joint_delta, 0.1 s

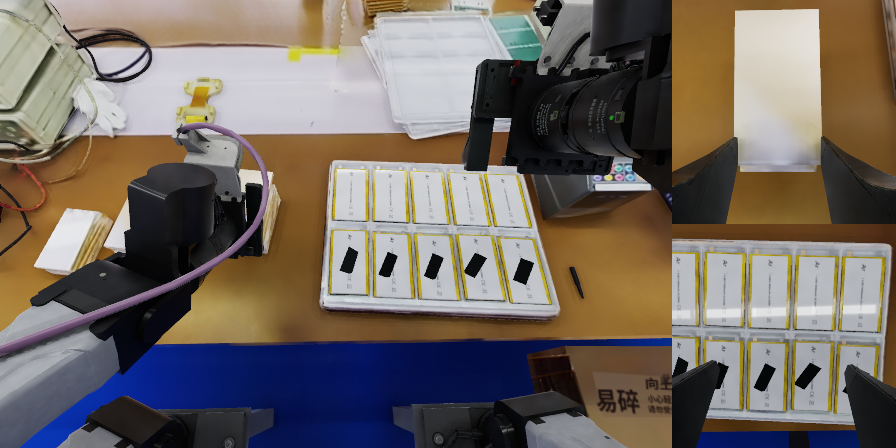R joints 7 70 75 -53 7 8, 304 -206 246, 68 -4 -73, -6 -100 0, 87. L joints -23 63 30 -3 -12 -8, 299 139 101, 81 -11 -57, -13 -99 -1, 56. Camera 54 -1 551, 46 -1 -89, -2 -100 0

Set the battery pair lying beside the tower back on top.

R500500500500500500501 L507511487504516506489
